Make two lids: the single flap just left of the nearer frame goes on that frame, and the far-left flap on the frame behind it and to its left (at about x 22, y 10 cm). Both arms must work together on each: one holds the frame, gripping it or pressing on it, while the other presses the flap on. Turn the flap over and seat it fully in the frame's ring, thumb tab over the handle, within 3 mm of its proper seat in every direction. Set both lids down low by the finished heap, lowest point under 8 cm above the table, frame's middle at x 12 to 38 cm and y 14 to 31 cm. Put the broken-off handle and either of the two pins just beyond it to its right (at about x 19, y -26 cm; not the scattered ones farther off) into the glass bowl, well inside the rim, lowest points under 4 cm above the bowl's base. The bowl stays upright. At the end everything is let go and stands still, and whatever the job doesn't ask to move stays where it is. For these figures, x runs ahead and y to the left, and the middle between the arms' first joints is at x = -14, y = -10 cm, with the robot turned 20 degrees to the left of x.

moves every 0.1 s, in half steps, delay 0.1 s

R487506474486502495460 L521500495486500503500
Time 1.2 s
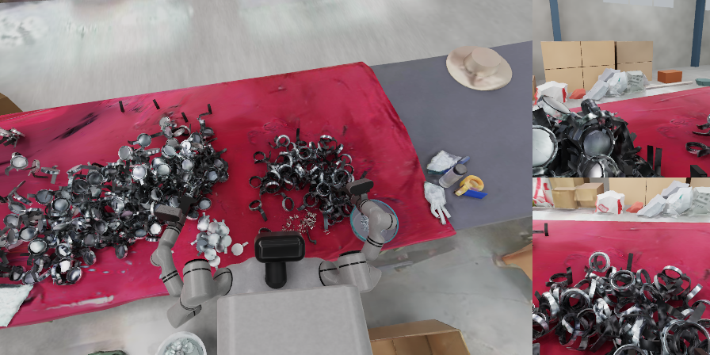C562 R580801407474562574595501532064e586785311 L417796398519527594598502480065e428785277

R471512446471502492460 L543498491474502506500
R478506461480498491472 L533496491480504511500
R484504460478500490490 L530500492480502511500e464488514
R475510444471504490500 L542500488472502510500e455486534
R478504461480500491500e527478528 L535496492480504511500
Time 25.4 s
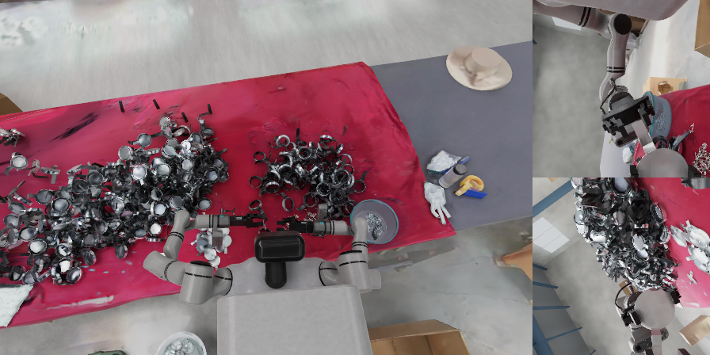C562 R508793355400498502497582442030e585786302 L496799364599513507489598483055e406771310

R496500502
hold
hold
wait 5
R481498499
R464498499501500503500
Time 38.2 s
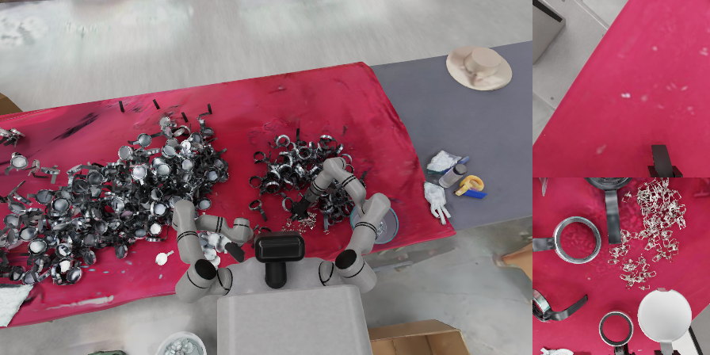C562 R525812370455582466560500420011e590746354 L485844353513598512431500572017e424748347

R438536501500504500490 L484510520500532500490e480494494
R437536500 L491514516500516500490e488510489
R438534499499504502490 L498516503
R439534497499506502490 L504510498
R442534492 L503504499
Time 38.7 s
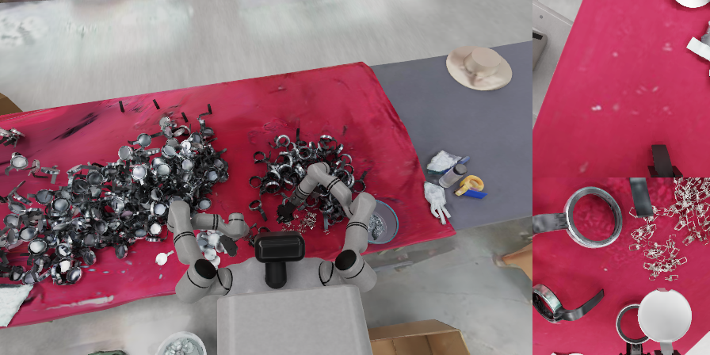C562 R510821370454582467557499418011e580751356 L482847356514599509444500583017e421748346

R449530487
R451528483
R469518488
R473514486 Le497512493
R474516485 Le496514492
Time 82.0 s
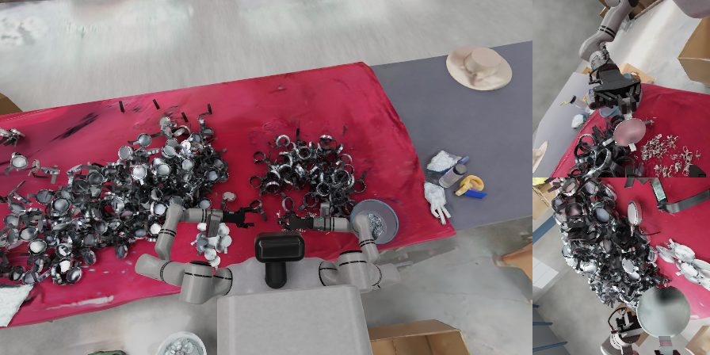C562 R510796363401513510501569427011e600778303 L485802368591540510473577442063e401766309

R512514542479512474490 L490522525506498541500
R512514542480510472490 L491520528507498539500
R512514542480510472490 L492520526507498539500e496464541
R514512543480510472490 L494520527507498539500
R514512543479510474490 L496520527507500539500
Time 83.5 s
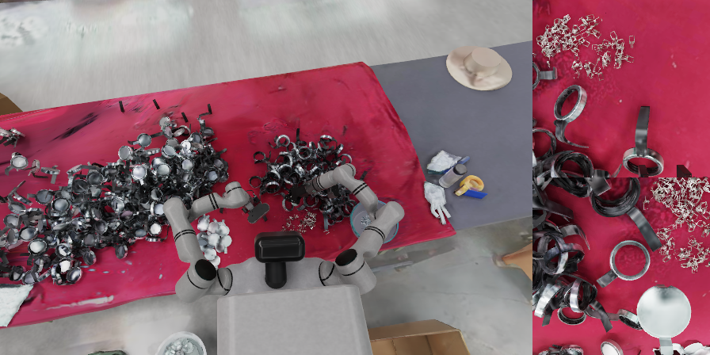C562 R520807394440580503499503400011e600746347 L484822389512596524422524442036e424743348

R494496505 L515524520504500529500
L512518518503500524500
L509510508503502514500
L507508507502502511500
L500510510501500513500
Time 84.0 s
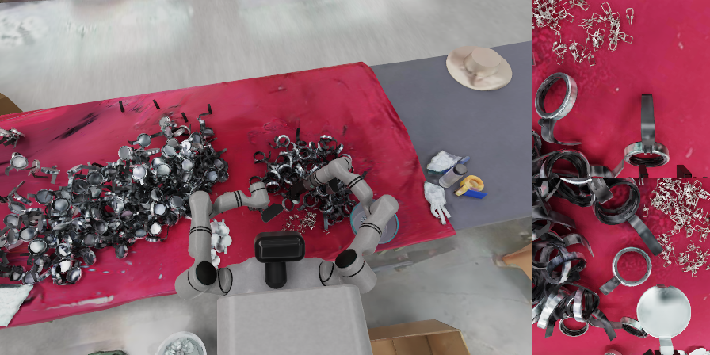C562 R520807396444583501498500400011e596743351 L486827393493596526419510442036e443742354

L505510511501500513500
L504508508502500511500
L504508508502500511500
L502508508502500511500
L503508507500500510500
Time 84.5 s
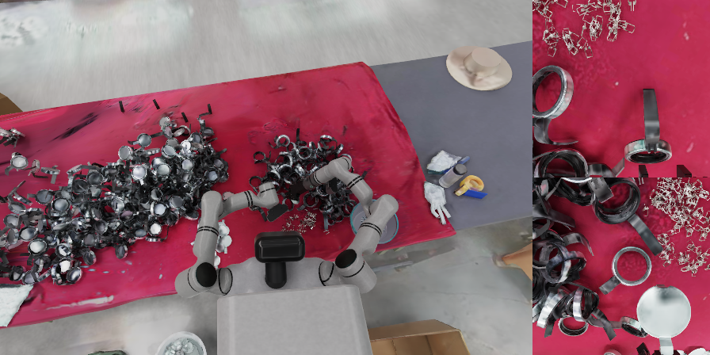C562 R520807396444583501498500400011e596743352 L487829396483595527419503441036e452742354

L502504504500500507500
hold
hold
hold
hold
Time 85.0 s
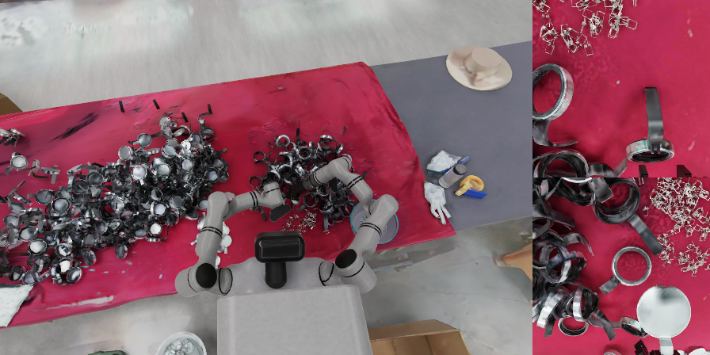C562 R520807396444583501498500400011e596743352 L487830396479594528419500441036e457743353

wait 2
L512520482
L525538464
L528542459
L521538473
L514536483
L509532487
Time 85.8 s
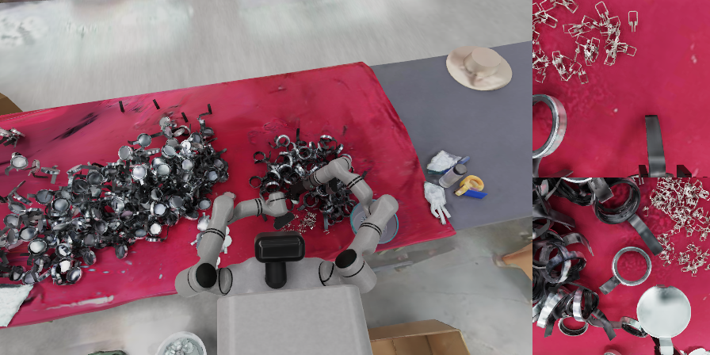C562 R520807396444583501498500400011e596743352 L491838390479594528419499441036e460747351

L506528492
L503524495
L502520497
L504516498e507496500
L503510499e506490502
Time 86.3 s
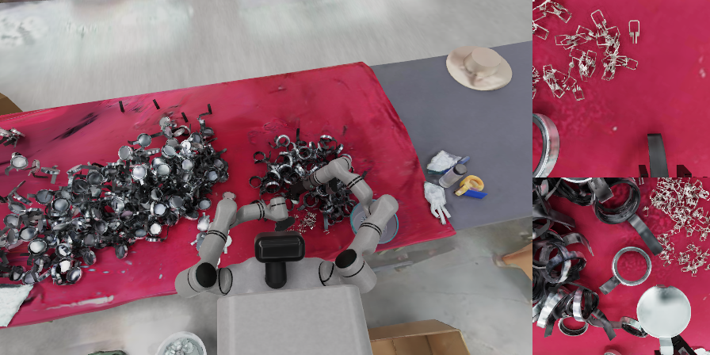C562 R520807396444583501498500400011e596743352 L492844388479594527419499441036e462751349

L504508501
L499512504
L500516500
L501510498
L500504500500498500464
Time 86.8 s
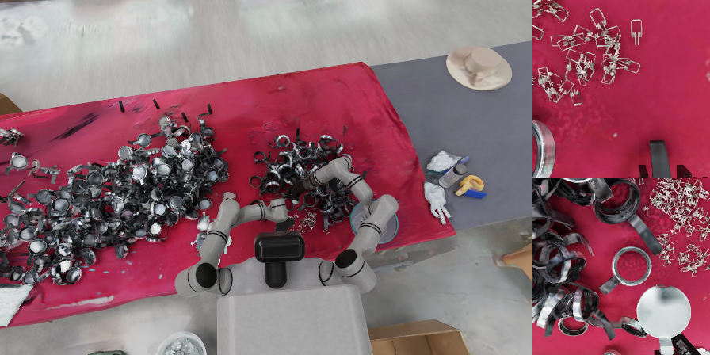C562 R520807396444583501498500400011e596743352 L493847388479594528419499441036e464751349

L501502503501498498464
L502500501501500498476
L503500499500500500483
L502500501500500500483
L503500499498500499483
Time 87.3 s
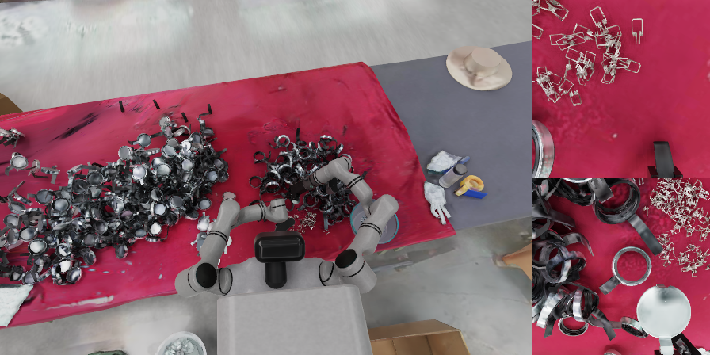C562 R520807396444583501498500400011e596743352 L492847388479594528420499440017e464751349

hold
hold
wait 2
L498494482501508498490
L493486464501518498490
L478488461501530503490
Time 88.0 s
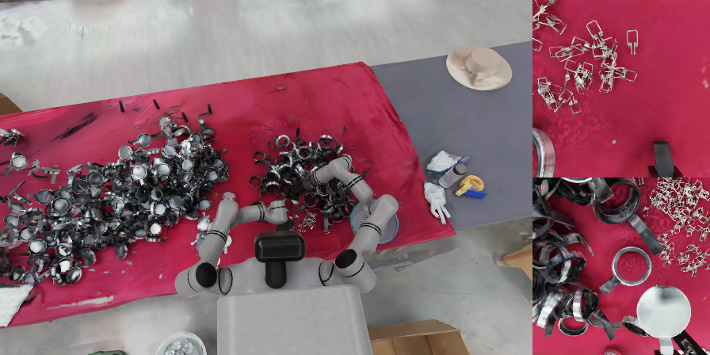C562 R520807396444583501498500400011e596743352 L493847385481594528417500444017e461751349

L471492465502536501490
L472496471502538501490
L471496482502536501490
L473494494502538501490
L471496497502538501490
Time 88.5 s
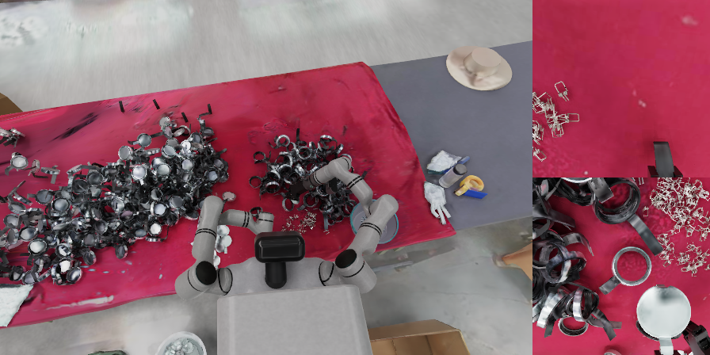C562 R520807396444583501498500400011e596743352 L488845376491594532403499475017e447749352

L470496498503538499490
L471496497503538499490e432500490
L471496500502536501490e431504484
L472496498500536500490
L474496499501536498490
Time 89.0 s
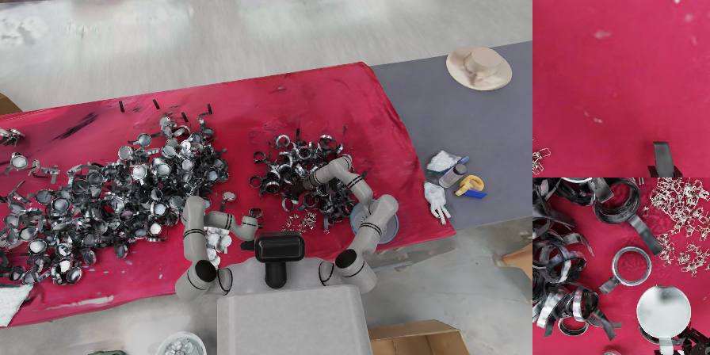C562 R520807396444583501498500400011e596743352 L482844374503594534401499511017e431747350

L471498504503536499490e437490479
L472498510502538501490e439494475
L475498512500536500490
L475498515498534499490
L473500518500536500490
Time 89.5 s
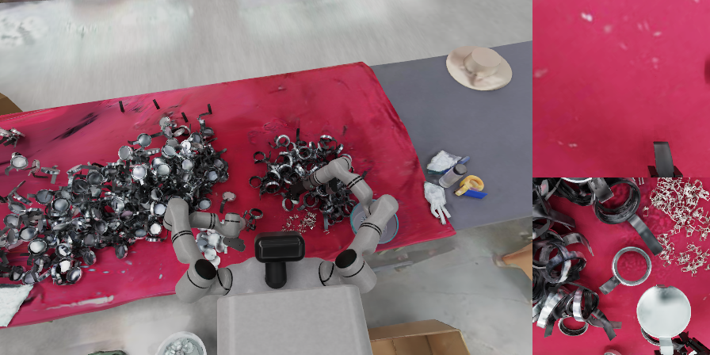C562 R520807396444583501498500400011e595743352 L477844375515594531411499545017e418743346

R476514496 L475498519503536499490e461486478
R452528492 L476498517501536498490e463494477
R437532489 L474502513498532499490
R436532490 L476500517500532500490
R437532489 L482498519500536500490
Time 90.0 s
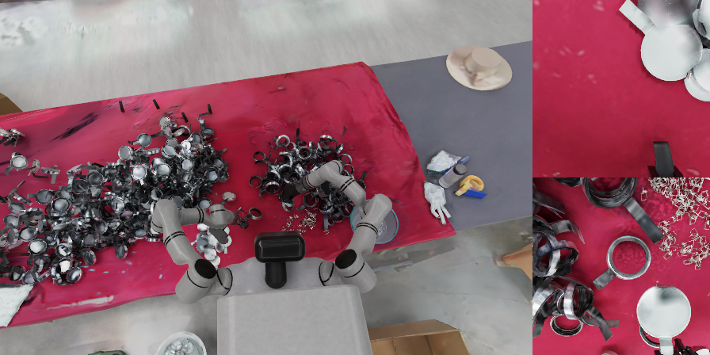C562 R511812394444583501498500400011e591746353 L471844379525594524432499574017e411737343

R437530489 L484498523500536500490e488508489
R439530490499500502490 L487498525500532500490e487530484
R438532491 L489508512496532499490
R440532492 L494508513496534499490
R440530492 L496504519497534498490
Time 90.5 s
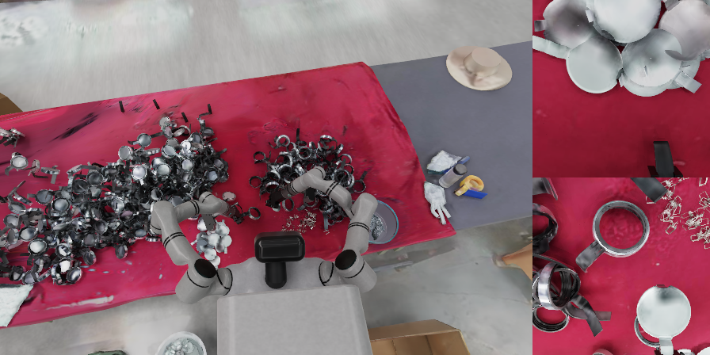C562 R497821392444583501498500400011e582751355 L467844385531594515463498593017e410739342

R443528495 L496506517497536498490
R446526494 L497506515498534499490
R466514496e471518497 L504504505498520499490
R471512497e473516496 L504502505497518501490
R473516501 L499502509497524501490
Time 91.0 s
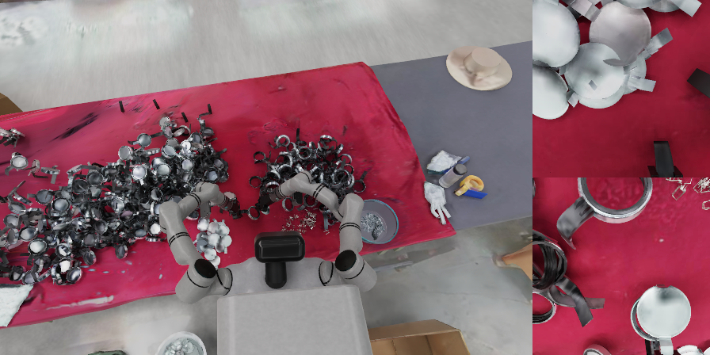C562 R485827391444583501498500400011e572755356 L466845389534594505490498599017e415744344

R467516499 L501502513498522499490
R478508500 L505502503498512499490
R484506499 L504504498
R486506503 L502506497
R483506500 L501506498
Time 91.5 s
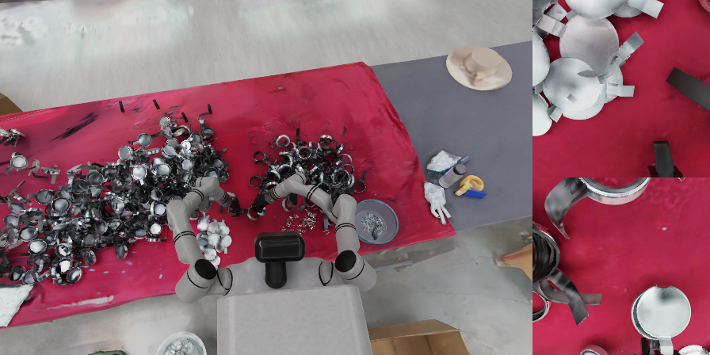C562 R480830391444583501498499400011e566756356 L466846391535594500502499600017e421746346

R484506501 L499506497
R487506501 L498506499
R487504501 L498506499
R486504500 L501506498
R487502501 L501506498
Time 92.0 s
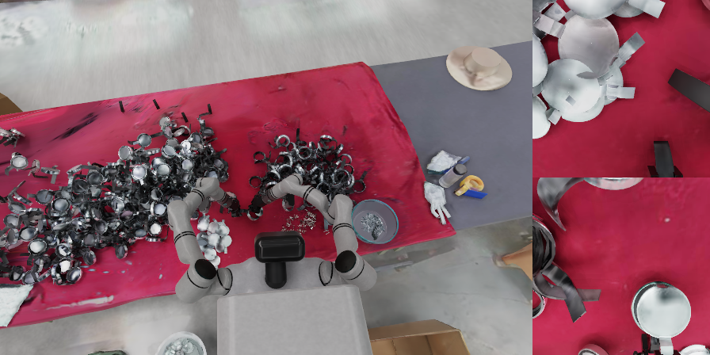C562 R477831391444583501498499400011e563757356 L466847391535594500502499600017e421747346

R494500501 L498504499
hold
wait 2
R494502501501500503490
R490504500
R488508496499500504490
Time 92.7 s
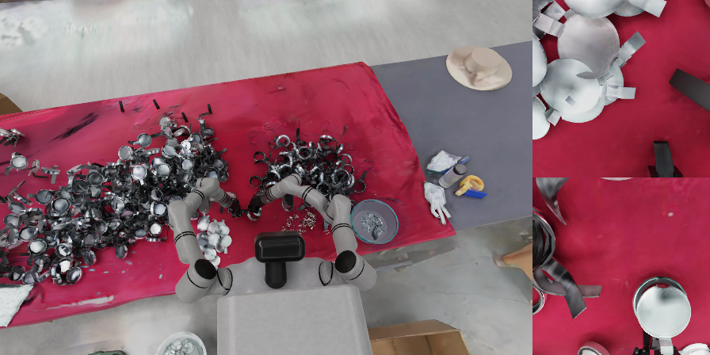C562 R476832391443582501498500400011e562757356 L466847391535594500502499600017e422747346

R488506496
R491508496
R492506497
R494506498
R498508499
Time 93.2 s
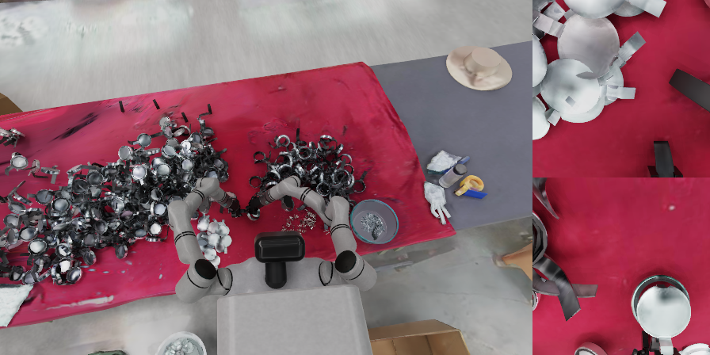C562 R474834391442581501498500400011e560758355 L466847391535594500502499600017e422747346

R498508499
R501508498
R498506499
R496506499
R494506498
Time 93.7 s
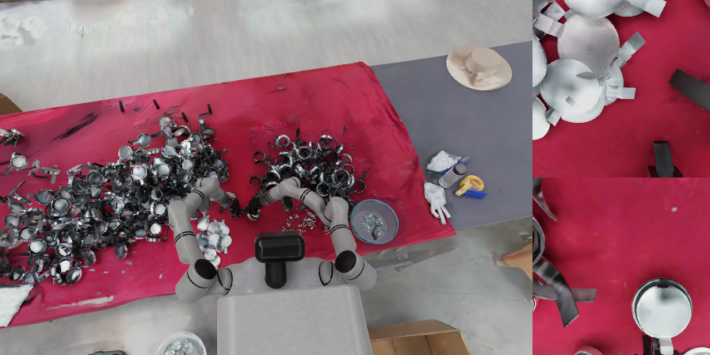C562 R474836391442581501499500400011e559759354 L466847391535594500502499600017e422747346

R493506500
R493506500
R493506500
R493506500
R494508498
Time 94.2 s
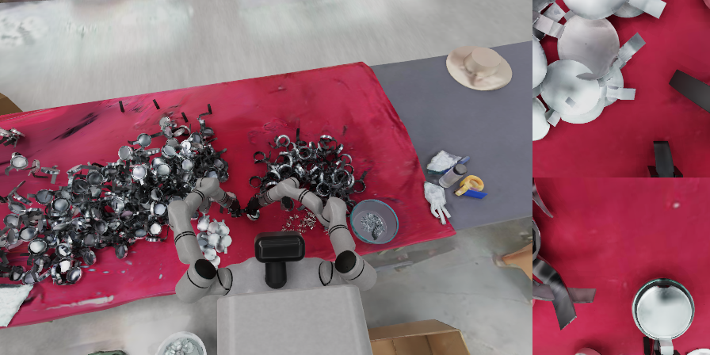C562 R473837391442581501498500400011e558759354 L465847391534594500502499600017e422747346

R500500500
R500500500
hold
hold
hold
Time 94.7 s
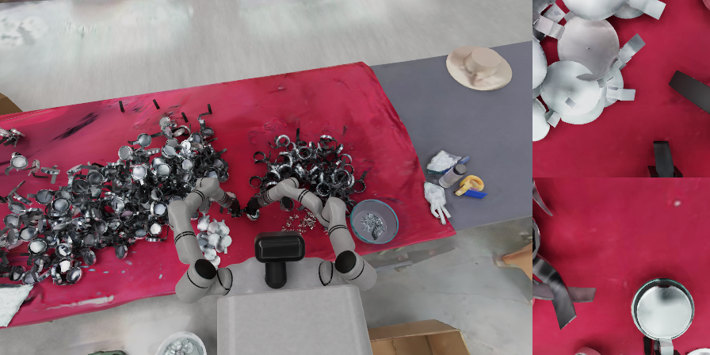C562 R472837391442581501498500400011e557759354 L465847391534594500502499600017e422747346

R500500500500500500514
R500500500500500500512
R500500500500500500510
hold
hold
hold
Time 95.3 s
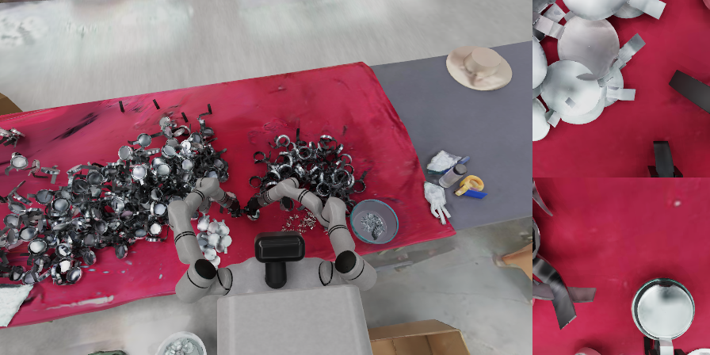C562 R472837391442581501498500400022e557759354 L465847391534594500502499600017e422747346

hold
R506500499
R510500500
R515502503
R513502502
R512502501
R513502499
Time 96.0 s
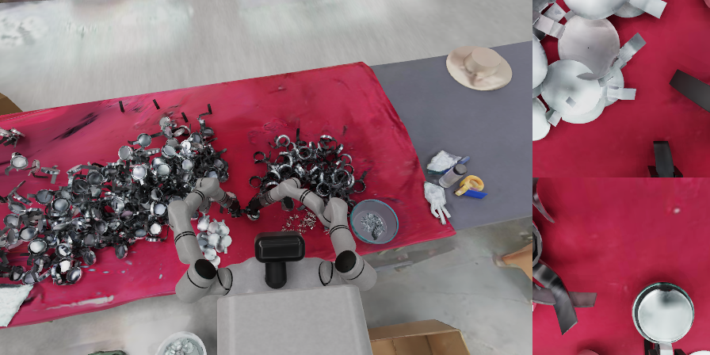C562 R474837391441581501499500400022e559760354 L465847391534594500502499600017e422747346

R514502500
R512502501
R512504501
R510508500
R513510499
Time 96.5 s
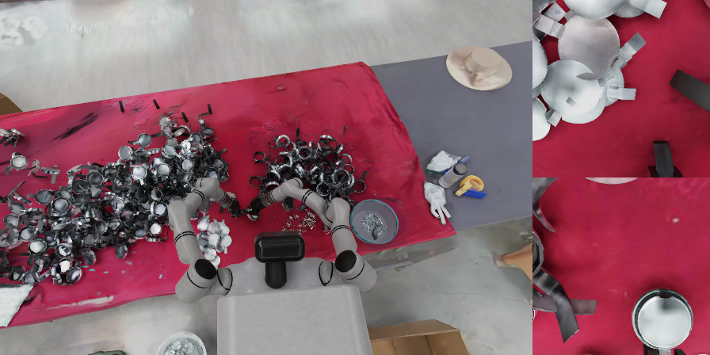C562 R476838391441581501499500400022e561760354 L465847391534594500502499600017e422747346

R510506500
R509504501e507492505
R511506502499500497500e507492505
R509504504
R506502502
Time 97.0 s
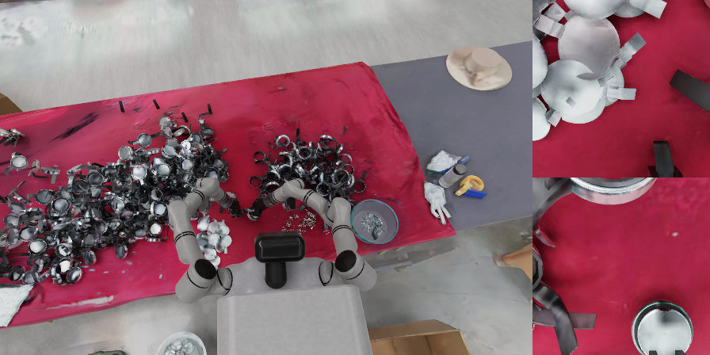C562 R479840391442582501499500400022e562760354 L465847391534594500502499600017e422747346

R508504498
R510506500
R512508501
R509506501
R510506500
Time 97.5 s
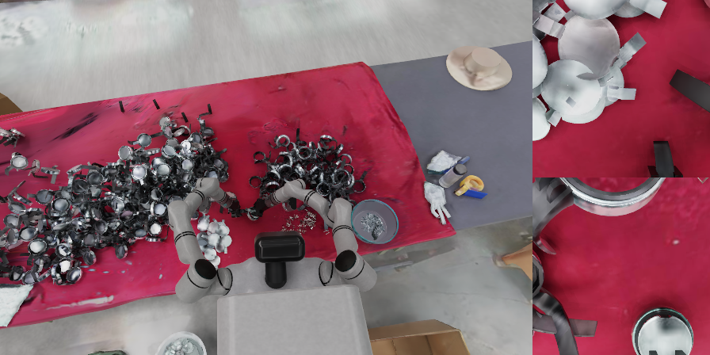C562 R480841390443582500499500400022e563760353 L465847391534594500502499600017e422747346

R512508501
R513508502
R509504501
R507504500499502497500
R509506501
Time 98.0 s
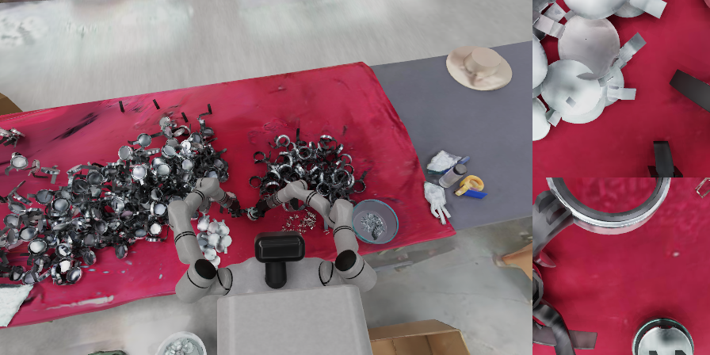C562 R483842390443582500498499400022e564761353 L465847391534594500502499600017e422747346

R511508502
R508504503
R506506502
R504508501
R500508500
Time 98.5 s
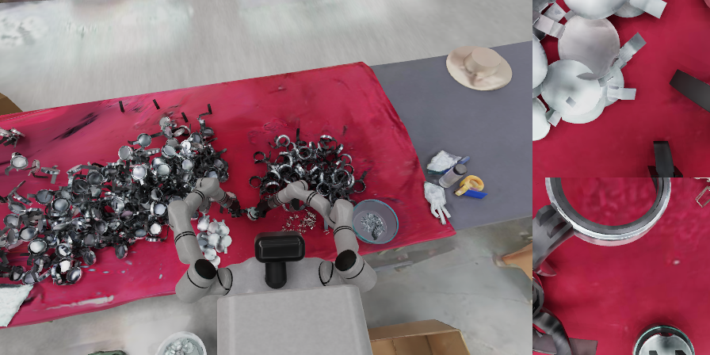C562 R484844391444583501498500400022e565761353 L465847391534594500502499600017e422747346

R497506498
R496506499
R493506500
R493506500
R492506497
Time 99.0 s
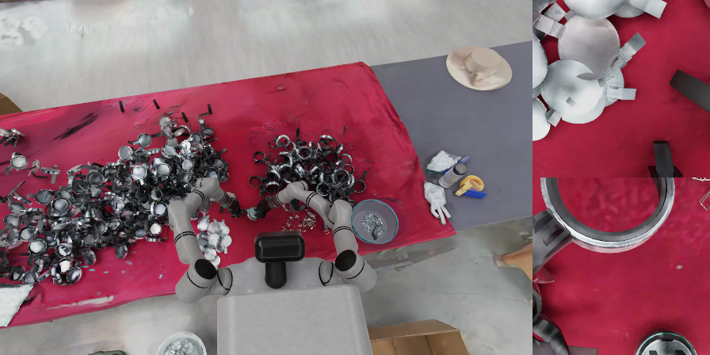C562 R484845391444583501498500400022e564762352 L465847391534594500502499600017e422747346

R500500500
hold
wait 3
R517476500
R534452499
R549442507
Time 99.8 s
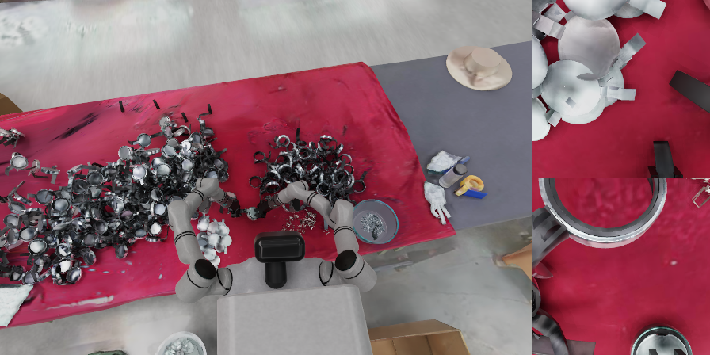C562 R485842390443582500498499400022e566761353 L465847391534594500502499600017e422747346

R539464507
R541468511
R548458511
R559450516
R541470511
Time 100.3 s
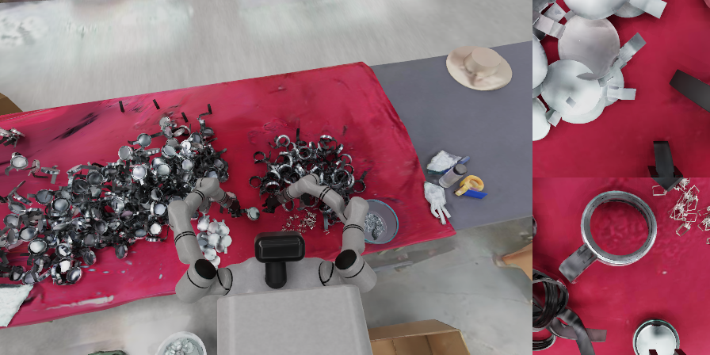C562 R496831392444583500499500400022e578756354 L465847391534594500502499600017e421747346

R555464519 L498472499500488500490
R577446522 L496446495500476500490
R586444530 L483458503503474502490
R572456523 L478486507502476504490
R562458519 L486498503501478503490
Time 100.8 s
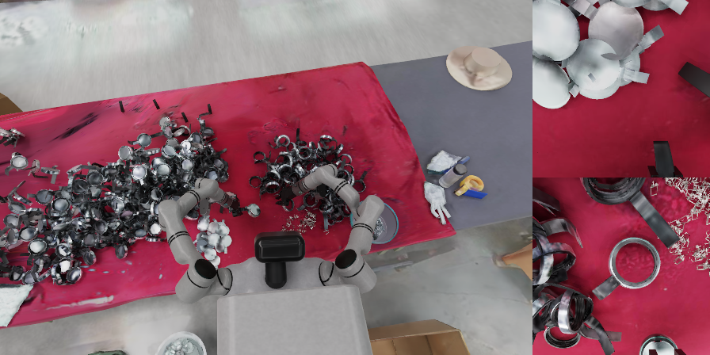C562 R512820396444583501499500400022e588750353 L466840390535594505486500599017e415741344

R543472512 L491498503502486501490
R518488505e504502498 L489498502502480501490
Re497508498 L489498502501468503490
L487498501501466503490
L488496504503466502490
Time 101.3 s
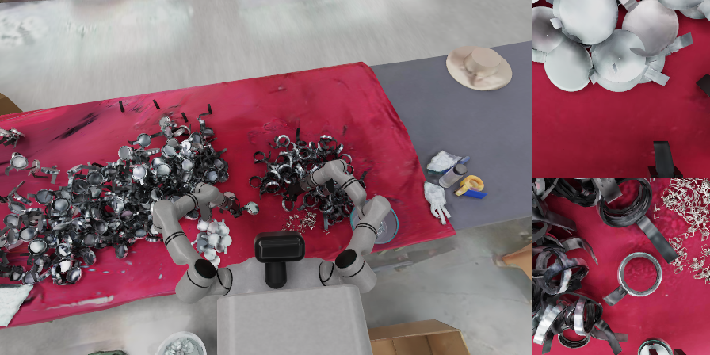C562 R518815399444583501498500400022e591748352 L466840389532594512464501593017e411738342

L488498504503466502490
L489498502503466502490e488494492
L489498505503466502490e490498493
L489500502502468501490
L489500502502468501490
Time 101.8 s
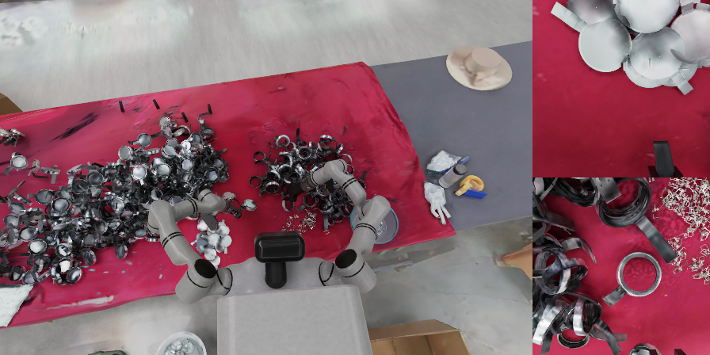C562 R518815398444583501498500400022e591748352 L464840389526594522435500576017e409735341

L491500503503466502490
L492502502503466502490
L491506499501468503490e499528494
L492522497501474503490e503542492
L495538497502476501490
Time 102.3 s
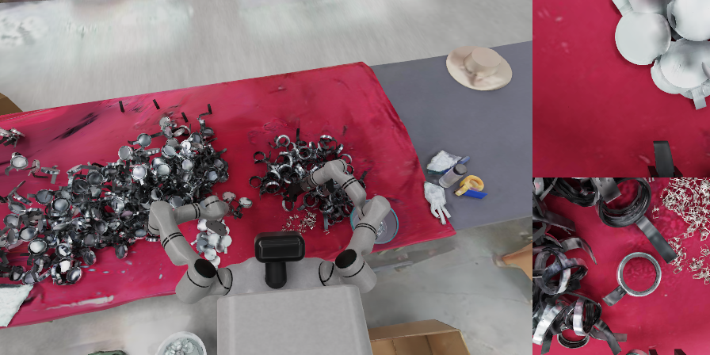C562 R518815398444583501498500400022e591748352 L463841389517594530414499552017e409738341

L496536495500488500490
L496526499
L493512503
L496504502
L496500502501500503519
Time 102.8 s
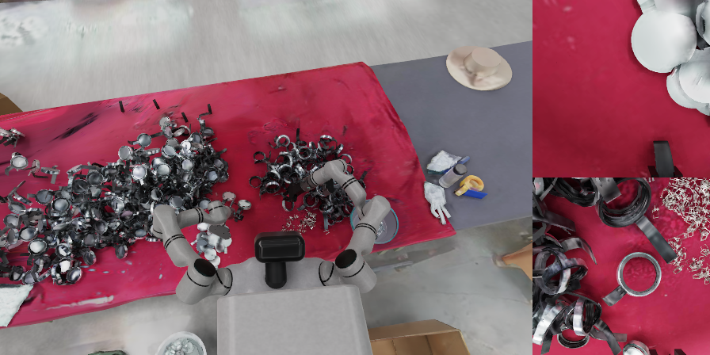C562 R518815398444583501498500400022e591748352 L463847388516594531411500545017e410744340

L496500502501500503519
L496500502502500501517
L496500502
L494502501
L495500504
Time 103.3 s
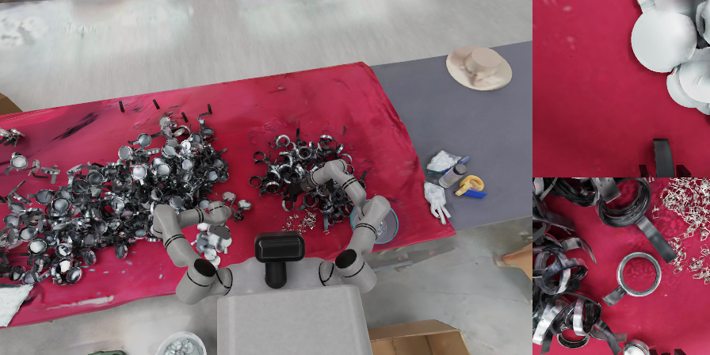C562 R518815398444583501498500400022e591748352 L463847388515594531411499545035e410743340

L493500503
L493470503
L495440504
L494446508
L491450506
L493448503
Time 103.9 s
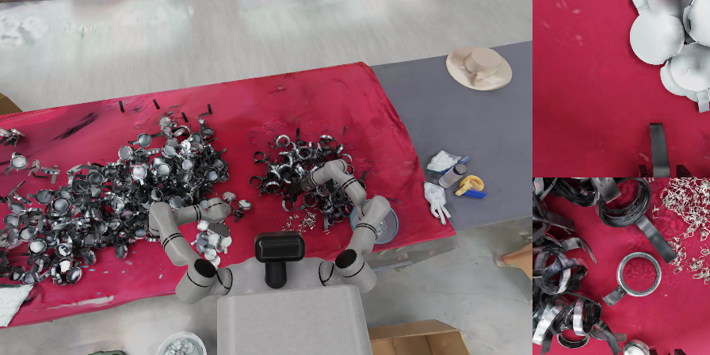C562 R518815398444583501498500400022e591748352 L463838388515594531411500546035e408738340

L494446508
L491470506
L494476505
L495474504
L497470505
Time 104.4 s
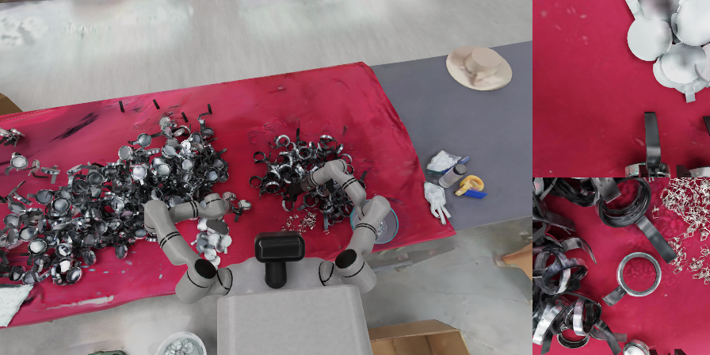C562 R518815398444583501498500400022e591748352 L463829388515594531411500545035e407731340

L495476504
L495482504
L495484504e497498498
L495484504
L494488501
